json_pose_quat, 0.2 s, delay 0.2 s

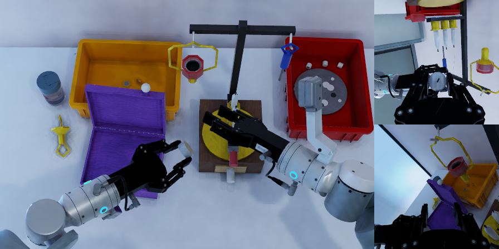R 514 51 250, 57 80 -18, 59 -55 -59, 44. L 457 117 206, 57 -79 -21, 82 56 14, 29. Camera 97 94 1056, 44 1 -90, 3 -100 0
{"right": {"position": [0.514, 0.051, 0.250], "rotation": [0.458, -0.758, -0.118, -0.449], "gripper": 0.044}, "left": {"position": [0.457, 0.117, 0.206], "rotation": [0.578, 0.402, 0.666, -0.247], "gripper": 0.029}}

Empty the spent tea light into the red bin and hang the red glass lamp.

{"right": {"position": [0.543, 0.060, 0.243], "rotation": [0.361, -0.749, -0.166, -0.531]}, "left": {"position": [0.463, 0.153, 0.210], "rotation": [0.487, 0.380, 0.753, -0.224], "gripper": 0.023}}
